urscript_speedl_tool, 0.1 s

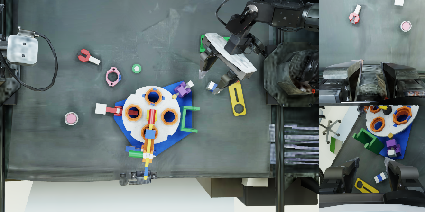R 172 713 82, -27 71 -65, -52 46 72, 52. L -290 604 113, 12 99 0, -1 0 -100, 28. Camera 852, 6 100 3, 100 -6 0

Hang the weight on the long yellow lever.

speedl(in_tool([-0.066, -0.005, -0.017, -0.18, -0.21, -0.63]), a=5) # right
rq_move(40) # right
speedl(in_tool([0.000, 0.000, 0.000, 0.00, 0.00, 0.00]), a=5) # left
rq_move(137) # left
